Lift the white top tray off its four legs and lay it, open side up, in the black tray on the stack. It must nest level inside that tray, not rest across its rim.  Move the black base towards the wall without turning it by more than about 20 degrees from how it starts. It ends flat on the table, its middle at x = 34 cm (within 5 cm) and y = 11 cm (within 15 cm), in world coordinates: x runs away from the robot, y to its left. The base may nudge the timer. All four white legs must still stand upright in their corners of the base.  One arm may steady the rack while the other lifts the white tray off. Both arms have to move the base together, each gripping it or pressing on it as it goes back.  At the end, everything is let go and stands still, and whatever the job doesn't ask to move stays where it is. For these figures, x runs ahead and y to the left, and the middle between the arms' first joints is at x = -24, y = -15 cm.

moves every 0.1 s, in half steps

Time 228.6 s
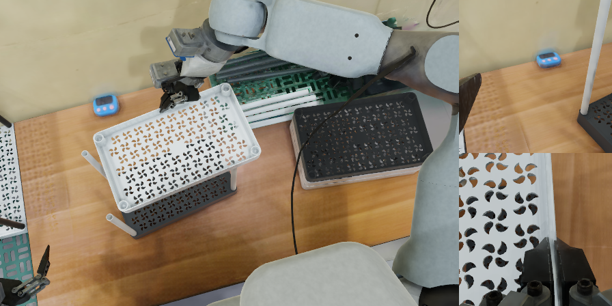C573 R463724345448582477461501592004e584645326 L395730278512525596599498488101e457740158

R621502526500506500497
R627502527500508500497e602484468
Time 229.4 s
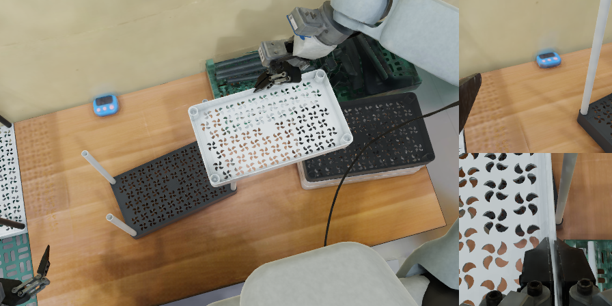C573 R514723357446582483471501596004e622645311 L395730278512525596599498488101e457740158

R625500529500508500497
R624506531500508500497
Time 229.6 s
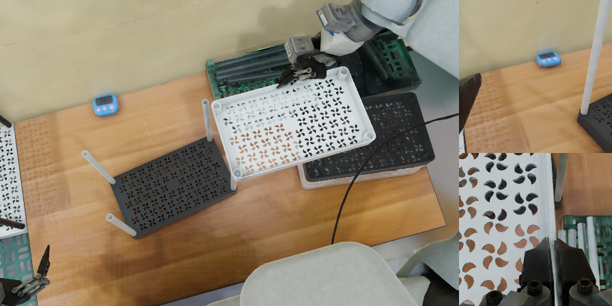C573 R526723360445582484472501596004e629647306 L395730278512525596599498488101e457740158

R624510533500510500497
R619534534500510500497
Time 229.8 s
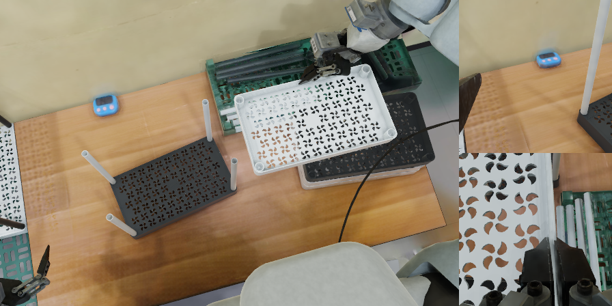C573 R538725363444582486475500597004e635650302 L395730278512525596599498488101e457740158

R614556532500508500497
R607576527499508498497
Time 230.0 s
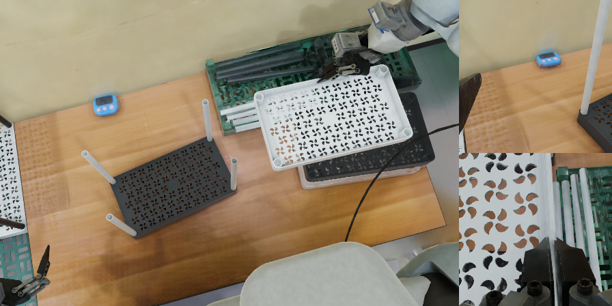C573 R549730366444582487477500597004e639653299 L395730278512525596599498488101e457740158

R601582523499508498498
R597588523498508500497
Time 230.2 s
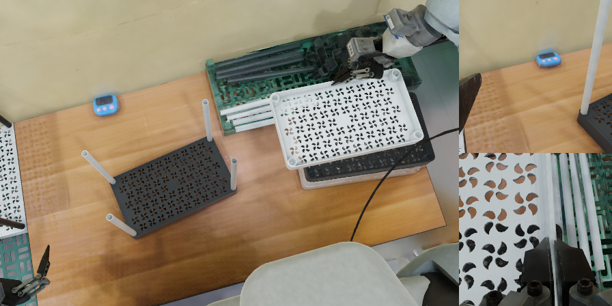C573 R559738368444582488479500598004e641657298 L395730278512525596599498488101e457740158

R597594523498508500497
R589602523499508498497
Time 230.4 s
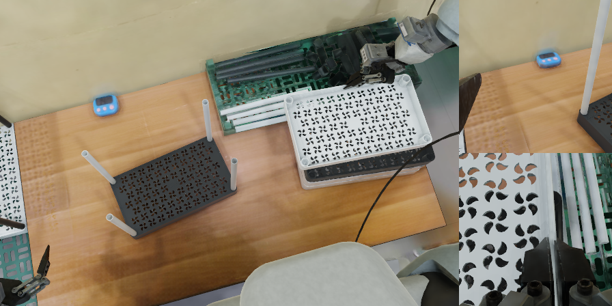C573 R568748370444582489481500598004e643660297 L395730278512525596599498488101e457740158

R579606520499508498497
R562596514
